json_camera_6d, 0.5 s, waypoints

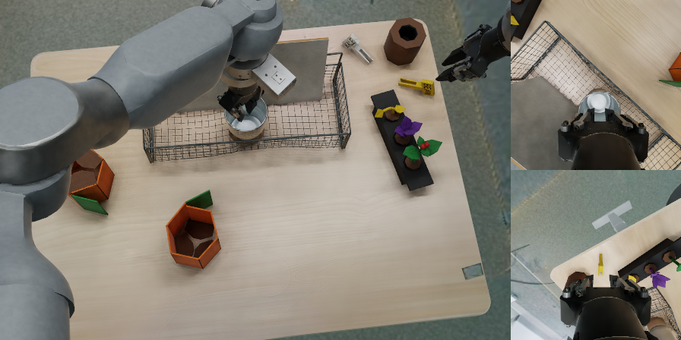R 339 -178 1102, -33 16 93, -42 86 -30, 31. L -19 -99 1102, 0 33 95, -69 68 -24, 21. Camera 1077, 0 -33 -94
{"right": {"position": [0.339, -0.178, 1.102], "rotation": [0.850, 0.483, 0.211, -0.415, 0.860, -0.297], "gripper": 0.031}, "left": {"position": [-0.019, -0.099, 1.102], "rotation": [0.723, 0.654, -0.224, -0.691, 0.683, -0.236], "gripper": 0.021}}

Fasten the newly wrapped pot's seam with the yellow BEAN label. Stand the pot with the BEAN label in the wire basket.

{"right": {"position": [0.340, -0.179, 1.102], "rotation": [0.849, 0.484, 0.211, -0.416, 0.860, -0.297], "gripper": 0.030}, "left": {"position": [-0.028, -0.098, 1.044], "rotation": [0.757, 0.587, -0.287, -0.650, 0.725, -0.229], "gripper": 0.036}}
